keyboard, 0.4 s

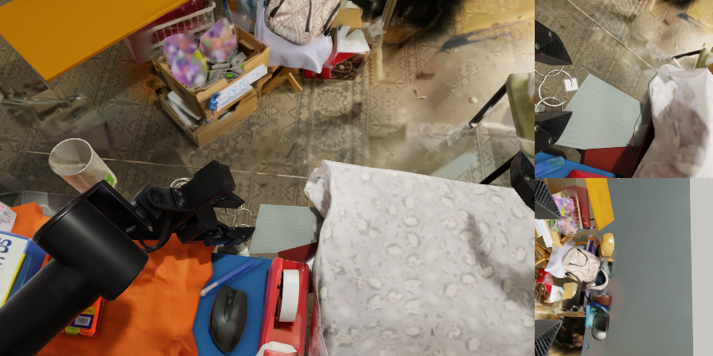R 404 500 277, -18 26 95, 98 -1 18, 103. L -48 739 240, 57 79 23, 37 0 -93, 54. Camera 750, 0 91 40, 100 0 0

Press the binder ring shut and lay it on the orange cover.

L> a2 r2 x21
